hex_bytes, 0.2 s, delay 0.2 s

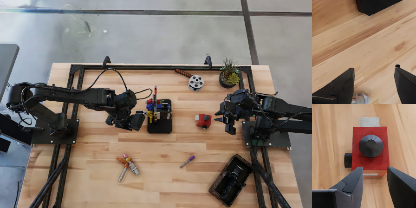R 277 932 350, -61 79 11, 17 0 98, 21. L -100 917 290, 46 85 -27, 82 -52 -25, 35. Camera 1030, 0 91 41, 100 0 0

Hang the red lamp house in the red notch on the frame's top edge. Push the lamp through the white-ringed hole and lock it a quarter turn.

800800800800800800BC678482085E88A8067368F9
